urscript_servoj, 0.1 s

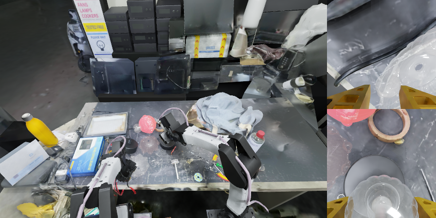R joints 37 105 75 -25 14 -3, 392 26 127, 59 17 -79, 52 -83 21, 52. L joints 7 72 34 -43 8 -51, 209 235 46, 17 -11 -98, 83 -52 20, 26. Camera -114 49 842, 70 0 -71, -3 -100 -3
servoj([0.6536, 1.8250, 1.3065, -0.4309, 0.2369, -0.0522]) # right
rq_move(113) # right
servoj([0.1308, 1.2629, 0.6016, -0.7560, 0.1386, -0.8894]) # left
rq_move(185) # left

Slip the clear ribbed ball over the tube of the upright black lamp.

servoj([0.6519, 1.8492, 1.3055, -0.4110, 0.2484, -0.0475]) # right
rq_move(132) # right
servoj([0.1171, 1.2843, 0.5910, -0.7317, 0.1349, -0.9105]) # left
rq_move(184) # left
